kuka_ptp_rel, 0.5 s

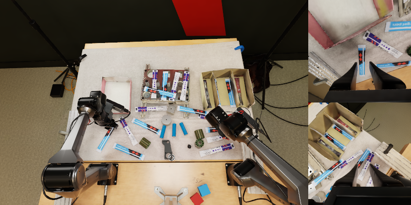R joints 36 58 -40 74 27 86, 183 -251 135, 31 -34 -89, -77 -64 -2, 30. L joints 3 78 -45 67 -2 27, 210 297 73, -8 3 -100, -44 -90 1, 31. Camera -38 -1 955, 38 8 -92, 0 -100 -8

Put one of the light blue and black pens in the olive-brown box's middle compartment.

R: PTP_REL {A1 -8.93, A2 9.39, A3 -1.16, A4 -3.02, A5 -9.27, A6 10.56}
R: GRIP(29.6)
L: PTP_REL {A1 -0.08, A2 0.17, A3 -0.13, A4 -0.02, A5 -0.21, A6 -0.07}
L: GRIP(29.9)
